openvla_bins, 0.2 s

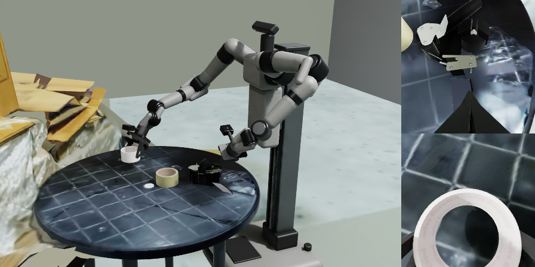R -315 91 1954, -40 88 -27, -81 -20 55, 83. L 100 104 1716, -26 44 86, 93 -13 35, 0. Camera 827, 0 -94 -34

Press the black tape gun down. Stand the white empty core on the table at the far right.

109 138 134 129 138 132 188 128 128 128 128 128 128 0
